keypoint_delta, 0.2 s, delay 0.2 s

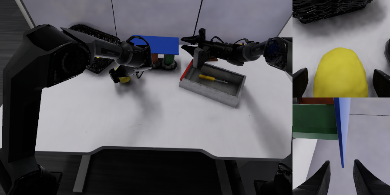R 159 422 641, -80 14 58, -12 -99 7, 29. L -104 497 541, -40 77 50, 79 1 61, 82. Camera 536, -1 77 63, 100 1 0

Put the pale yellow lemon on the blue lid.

R500500500500504500499496500 L500500500468501476531501525
